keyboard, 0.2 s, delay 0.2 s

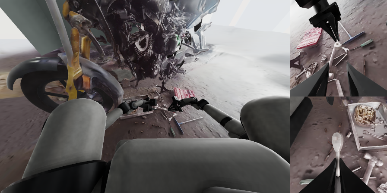R 200 558 396, -80 58 -11, -14 0 99, 7. L 83 506 380, 85 51 13, -10 40 -91, 33. Base. Camera 750, 0 71 70, 100 0 0

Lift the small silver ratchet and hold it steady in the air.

R> r1 s1 x7 L> d13 f3 s1
